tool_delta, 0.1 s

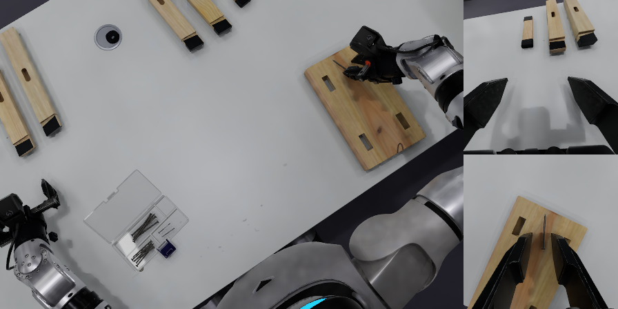R 231 715 299, -40 87 29, 61 1 79, 26. L -392 741 55, -48 53 70, 85 10 51, 85. Camera 773, 0 98 18, 100 0 0

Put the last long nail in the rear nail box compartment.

R495504498499499502501 L500500500500500500500
